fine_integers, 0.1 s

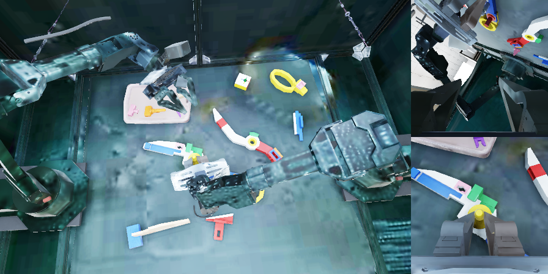R 60 44 49, 63 12 -77, 20 -98 1, 13. L 162 47 195, -69 -63 -35, 71 -50 -51, 54. Camera -168 27 795, 37 -3 -93, -9 -100 -1
5976,4379,4853,-28883,-3009,-10395,1294,16248,4712,19502,19872,15242,-17343,5402

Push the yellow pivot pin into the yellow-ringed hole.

5857,4298,4427,-28965,-3046,-10349,0,16237,4725,19482,19871,15245,-17345,5470
